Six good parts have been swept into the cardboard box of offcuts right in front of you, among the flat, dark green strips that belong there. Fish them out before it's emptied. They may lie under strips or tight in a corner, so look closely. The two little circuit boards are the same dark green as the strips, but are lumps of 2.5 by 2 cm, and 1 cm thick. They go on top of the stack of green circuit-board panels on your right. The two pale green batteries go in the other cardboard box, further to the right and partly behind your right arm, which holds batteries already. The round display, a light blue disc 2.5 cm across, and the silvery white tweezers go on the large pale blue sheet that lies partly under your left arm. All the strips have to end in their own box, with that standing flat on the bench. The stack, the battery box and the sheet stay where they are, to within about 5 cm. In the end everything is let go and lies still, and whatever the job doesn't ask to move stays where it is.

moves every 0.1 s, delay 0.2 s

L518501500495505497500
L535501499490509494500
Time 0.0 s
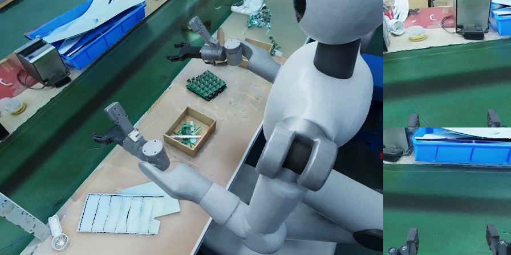C554 R483693489411526537538499592071e613689428 L428695394425527561563498578071e542690309

L554500498486514493474
L565500498483517491474
L571501498481518490482
L571499498481519490500
L571499498482519490500
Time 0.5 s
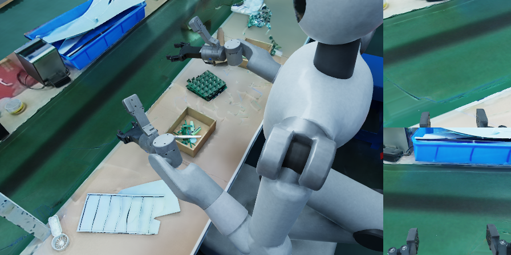C554 R483693489411526537538499592071e613689428 L452696393444551565578505563047e541687298

L568497498482519491500
L566500495480519492500e409427459
L575503491476521490500e404420479
L577506485473521490500e410420494
L575509479472520490500e421428508
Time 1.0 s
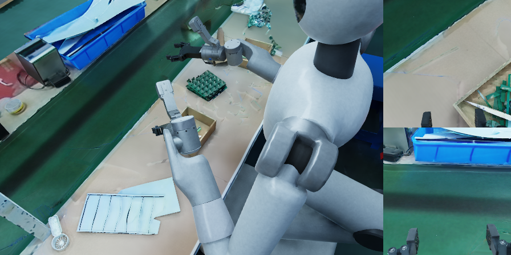C554 R483693489411526537538499592071e613689428 L480695395470571564592503539045e524675283

L552509476477514494500e444445508
L529507477483508497500e465462505
L508503486492503500500e484480502
L499499497
hold
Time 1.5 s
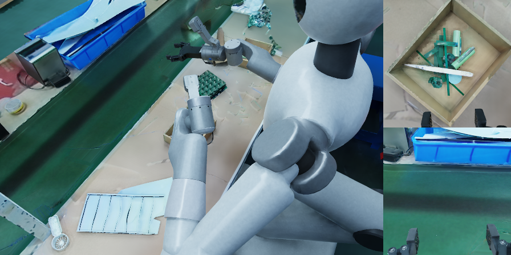C554 R483693489411526537538499592071e613689428 L504697392493588547598499518045e500655284

hold
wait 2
L499504504497511503500
L497508507494522505500
L492509507493526507500e469453518
L490508506493526507500
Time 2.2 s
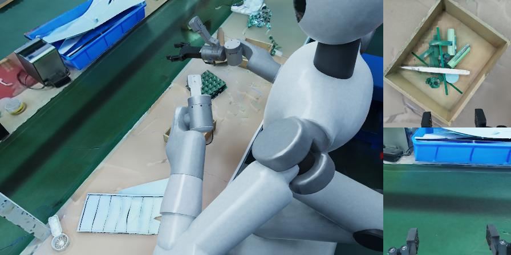C554 R483693489411526537538499592071e613689428 L505698392495588546599500511045e497651285

L493509507493526507473
L494509508493527507473e479457531
L494509508493527506481e481455534
L490508508493526507495
L492509508493525507500
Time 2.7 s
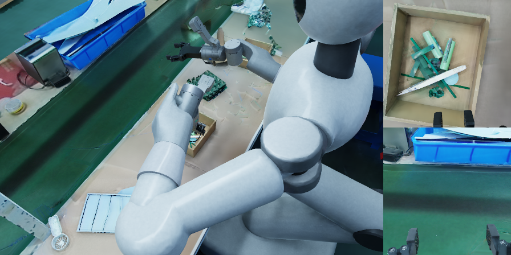C554 R483693489411526537538499592071e613689428 L504703396505593536593509463023e484631296

L493509508493525507500
L494509508493526507500
L494509508493526507500
L494510508493526506500
L494510509493526506500
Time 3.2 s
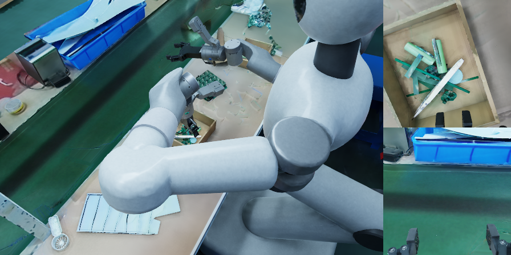C554 R483693489411526537538499592071e613689428 L501708400508598520560511421018e480615315

L494509509494526506500
L494509509494526506500
L494509508493525507500
L495509509493525507500
L497506506496515504500e504502518
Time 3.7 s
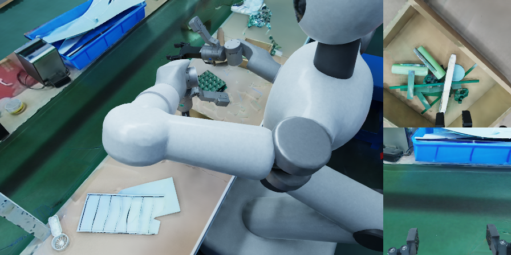C554 R483693489411526537538499592071e613689428 L499712403505600506520505402018e480609331

L498502503499504501500
hold
hold
hold
hold
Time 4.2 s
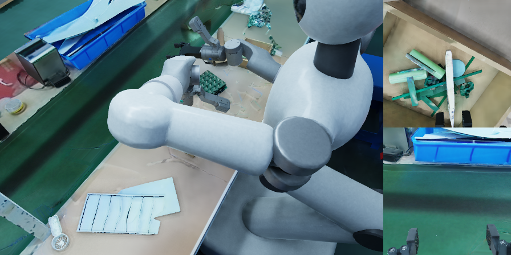C554 R483693489411526537538499592071e613689428 L497715406500600500497500400018e482609339

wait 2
L498508500
L496516500
L497523499
L499524499
L501524499
L501523499
L501517499
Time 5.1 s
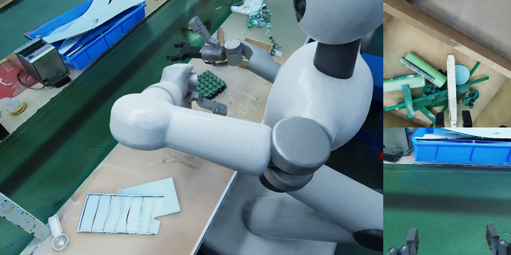C554 R483693489411526537538499592071e613689428 L496722406500600500498500400018e482614341

L501511499
L500507500500500500495
L500505500500500500495
L500503500500501500492
L501501500500501500493
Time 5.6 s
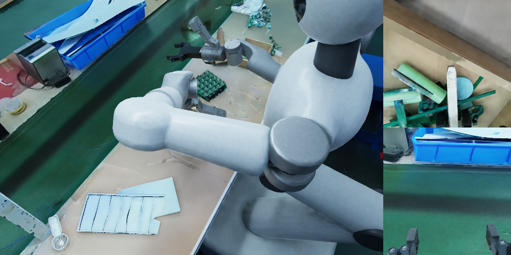C554 R483693489411526537538499592071e613689428 L496729406500600500498500400017e482618342

L501501499500500501494
L500501500500500501495
L501501500500500500495
L501500500500500500495
L500500500500500500505
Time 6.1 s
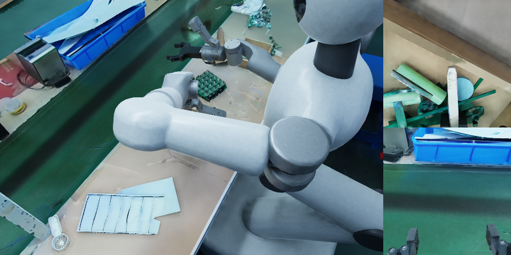C554 R483693489411526537538499592071e613689428 L496730406500600500498500400009e482618343

hold
hold
L501493499
L503485498
L502480498
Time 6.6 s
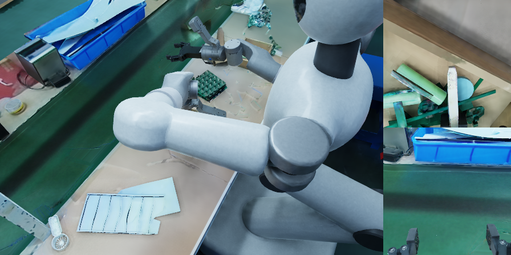C554 R483693489411526537538499592071e613689428 L496730406500600500498500400009e482618342

L501478500
L500473500
L499468501
L495467504501499498500
L493469505501497496500
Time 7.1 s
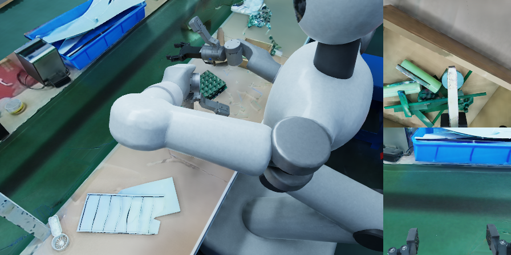C554 R483693489411526537538499592071e613689428 L498721404501600499498499400009e482613340

L488475507502492489500
L486479509502489482500
L482483509502486480500
L483485510502486480500
L488492506502491488500e499503499
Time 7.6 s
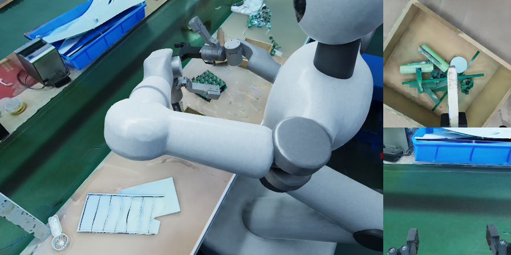C554 R483693489411526537538499592071e613689428 L495707407521598502509500400009e481610334

L494498502501497497500e501497501
L498500499
L499498501
L499498501
L499498501
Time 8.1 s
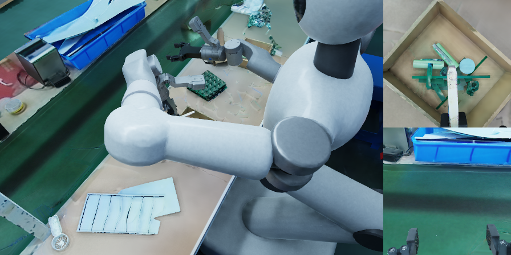C554 R483693489411526537538499592071e613689428 L492705409534594506518500402009e480612332

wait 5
R505504486500493493500 L493502485498492502500
R511508472500486486500 L487503471495485505500
R514508465501482483500 L482505457493480507500
R515509462501481482500 L482505452492478507500
R515509462501481482460 L480505449492477507500
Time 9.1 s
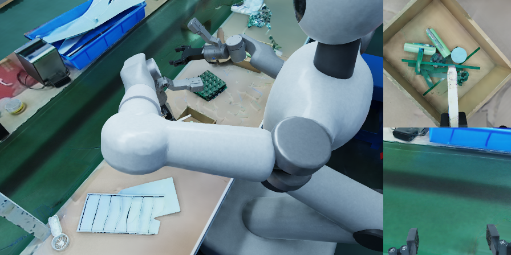C554 R485695483411535528529496596071e616688431 L489705403530595507529497404009e480610328

R514507462501481482460 L481505450492476508500
R514507463500481482464 L481505450492476508500
R513507463501481483484 L482505450492477507500
R513507464501481483494 L481506450492476507500
R514507463501481482500 L482506450492476507500
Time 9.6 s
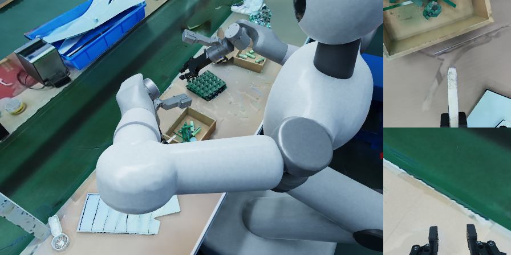C554 R493702463423564499493494600030e620680449 L478707379513599501567492426009e481606309

R514507465501481482500 L482506450492476507500
R514508465501481482500 L482505451492476507500
R513508466501481482500 L484509456492476508500
R514509473504481482500 L486513461492477508500e505517482
R513510474507482483500 L494525473496487503500e502521489
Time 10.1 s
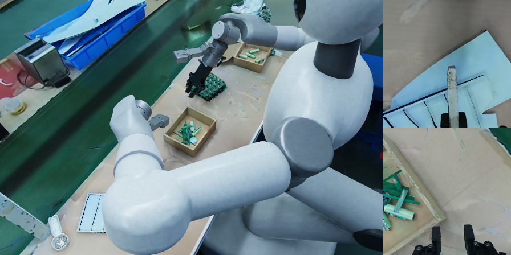C554 R502707439456586473455505589024e607663471 L466710352499599488594497467009e485607294

R513511469509482484500 L498535484499496500500
R512511471511482487500 L501537490
R511511471511482488500 L503535495
R506506484507490493500 L503526499
R499501498503496498500 L503518499
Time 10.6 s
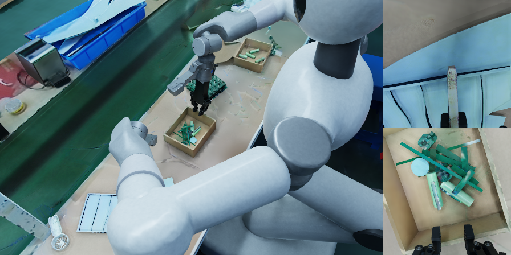C554 R510714422492596474432514572024e583637481 L462723342496598483599501483009e486615291

R498500504e495485501 L502508500500500499514
Re495484501 L502503500500500499511
R499499502 L502501500500500499508
hold
hold
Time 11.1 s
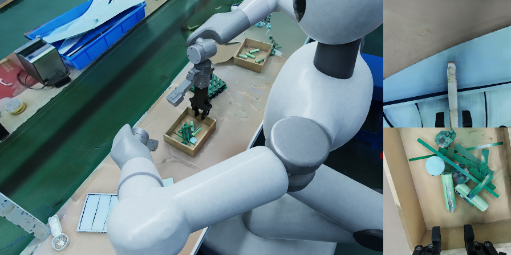C554 R511714420498597478428514568024e574628480 L462729342497598483599500483019e485618293

hold
hold
hold
hold
hold
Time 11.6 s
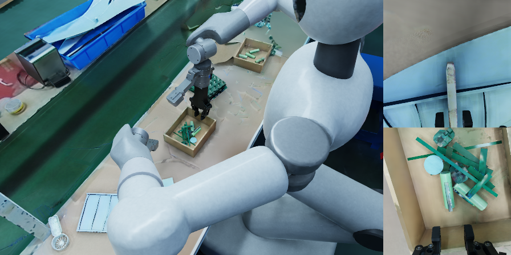C554 R511715420498598478428514568024e574628480 L462729342497598483599500483019e485618293

hold
R500512497 L500487500
R501524494 L500473500
R503529493 L494463499
R503527494e491503495 L492461496
R502523495e490498495 L484469489
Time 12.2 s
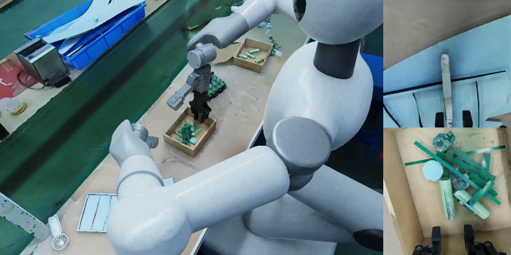C554 R511720418497598478428513568024e573630479 L463723342498598482599499483019e485615291

R500519498 L478479483
R499513499 L484490487
R501510499 L493495495
R501507500500500500494e494493498 L499498500e502505495
R501505499500500500494e493490498 Le502506495
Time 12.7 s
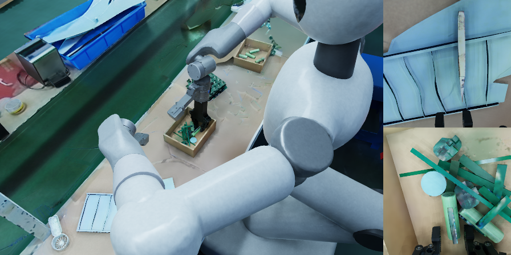C554 R511729416498597478428514568024e569632476 L457712336498598482599499483019e488608287

R499501503501500500488
R499500502501500500490
R499500501500500500491
R500500500500500500493
R500500501500501500495
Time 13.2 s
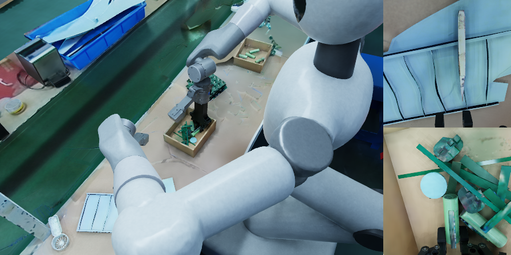C554 R511731416498597478428514568013e568630476 L457712336498598482599499483019e489609286

R500500501500500500495
R500500500500500500504
hold
R500492502
R500484504
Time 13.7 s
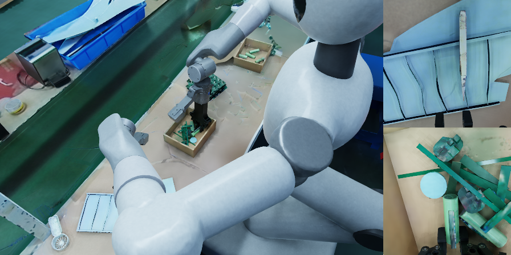C554 R511731416498598478428514568013e568629476 L457711336497598483599500483019e489609286

R499477505
R499476505
R499469505e503471504
R499463506e503465504
R497465504501508507500
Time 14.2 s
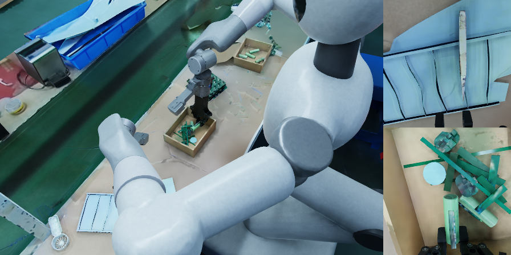C554 R512722417499597477428515568013e571625478 L457711336497598483599500483019e489609286

R497471498501516513500
R501475491500519515500
R501475488499520515500e523499509
R502485491499512509500e511493504
R503495499501502503500
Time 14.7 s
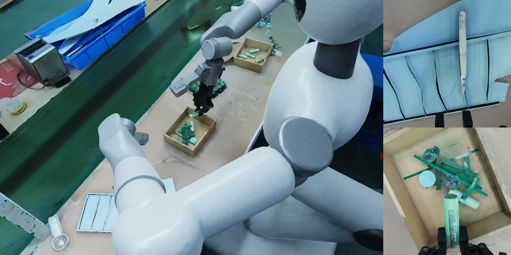C554 R510706417476595481445502583013e580621483 L457711336497598483599500483019e489609286

hold
hold
hold
hold
R506501516500501499500
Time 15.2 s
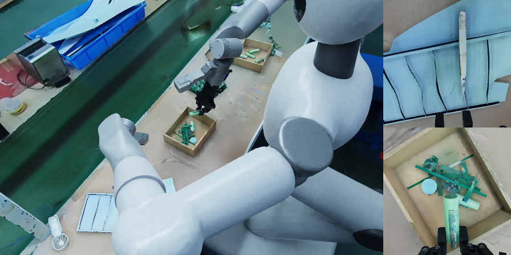C554 R511704416470594483450499586013e582620484 L457711336497598483599500483019e489609286

R512501532
R518502551501502498500
R522502560501502498500
R524502566501503498500
R525502567501503498500
R526502567501503498500
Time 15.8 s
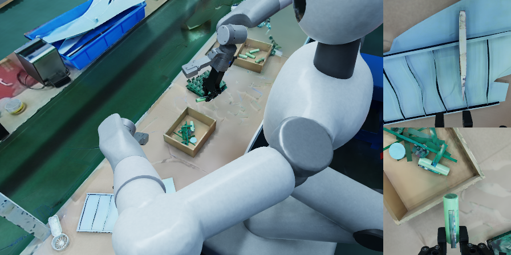C554 R518704436472595484450500587013e601618487 L457711336497598483599500483019e489609286

R528501566501503498500
R530501564501503498500
R532501563501503498500
R536501562501503498500
R538501560501503498500
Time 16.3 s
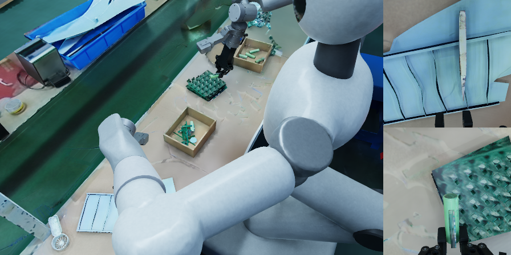C554 R531705465475596486452500587013e622615486 L457711336497598483599500483019e489609286

R540502558501504498500
R542502556501503499500
R545502554501503499500
R547502554501503498500
R546501553501503498500
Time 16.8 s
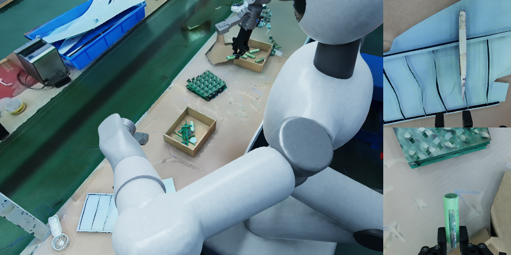C554 R553707497478597488454500589013e639617480 L457711336497598483599500483019e489609286

R546501552502503498500
R540502544501503498500
R533502536
R517501520
R505500507
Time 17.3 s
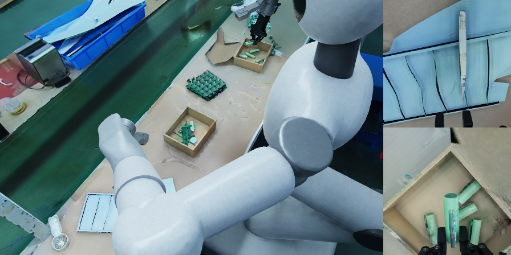C554 R575707521481598490457500590013e645619476 L457711336497598483599500483019e489609286

hold
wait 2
R498501497502489497500 L508500512501510500500
R497504493503478494500 L517499524502519499500
R495504490502474493500 L524498532502525498500
R495505491502474493500 L524497534501526498500
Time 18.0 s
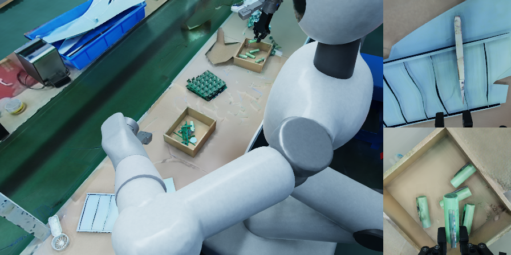C554 R578708524485598491448500586013e643618477 L459712339496599484597500474019e488609287

R495505491502474493500 L525497534501526498514
R496506490502473493500 L524498534501527498514e492500519
R497506491502473493500 L524498534502527498511e492501520
R497507492501474493500 L527499536502526497500
R498507493502474493500 L526498535501526498500
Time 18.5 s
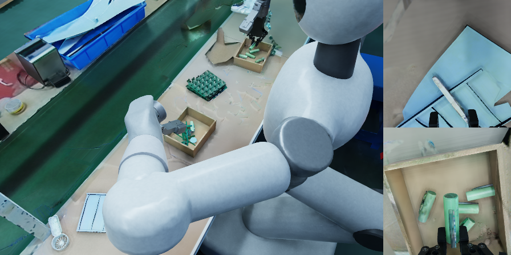C554 R575710520501600492415505552013e636617481 L471711356493599489575498433032e485607296

R499508494502474493500 L525498535501527498500
R500516492501485496500 L525499535502527498500
R500523492500495498500 L525499534502527498500
R505529494 L526499534502527497500
R506532498 L526498535501526498500
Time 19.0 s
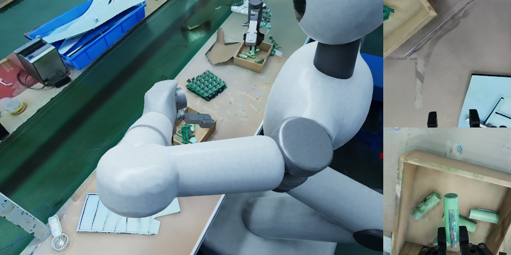C554 R574714517512599498402513518013e630616484 L482710372493600495540498408034e482605308

R508525499 L523500534501525498500
R506517499 L523502533502526498500
R503508500500500500514 L523506532501526498500
R501502500500500500508 L524509533500526498500
R501500501500500500505 L523512532499525498500
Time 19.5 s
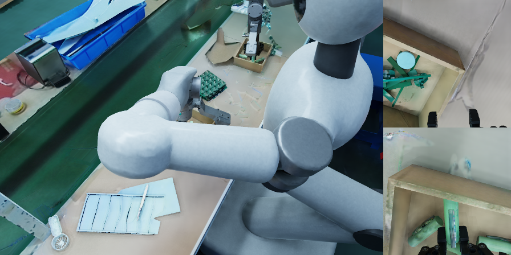C554 R576726516513599498402514517014e626617485 L496710391497600500488500401034e481605325

L521513530499524498500
L512508518500514498500
L504502506500504499500
hold
hold
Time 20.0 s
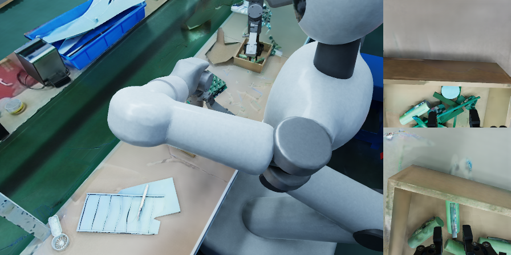C554 R576727516513599498402514517021e626617485 L506715403500600500454500411034e483608340

hold
R498489500 L500513501
R497478500 L500525501
R493470501 L502530498
R492467501 L501526498
R491467501 L501523498
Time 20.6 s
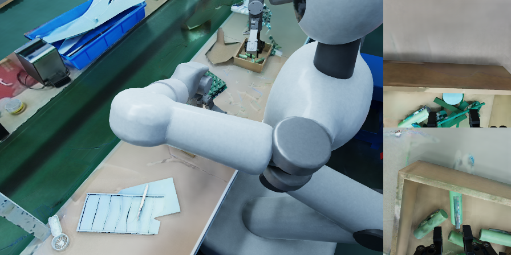C554 R576721516515599497403515517021e628617484 L505720404500600500454500411034e483611341

R492470501 L501521499
R494482501 L501515499
R496493500 L500510499
R498499499 L500506499500500500494
L500504499500500500494
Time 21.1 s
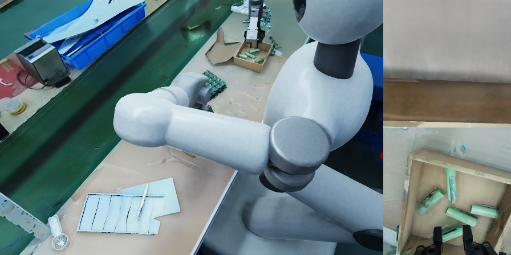C554 R574709517514599498402514517021e631616483 L506730403500600500454500411034e483617344

L500503500500500500488
L500502500500500500490
L500501499500500501493
L500501499500500501495
L500501499500500500495e499504498
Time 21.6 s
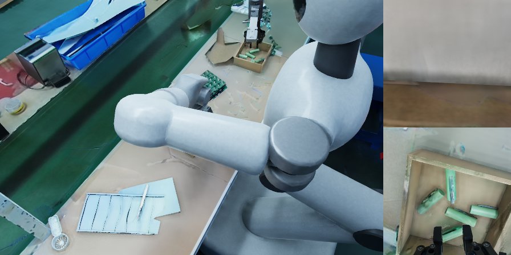C554 R574709516514599498402514517021e631616483 L506731403501600500454501411024e483618344

L500501499499500500495e499504498
L500501499500499500505
hold
L500492499
L500483499
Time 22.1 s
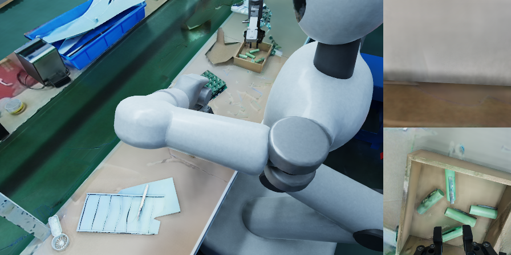C554 R574709516514599498402514517021e631616483 L506731403500600500455500411024e483618344

L499475501
L499472503
L496467504500500500500
L494463505500499499500
L487468509500489493500
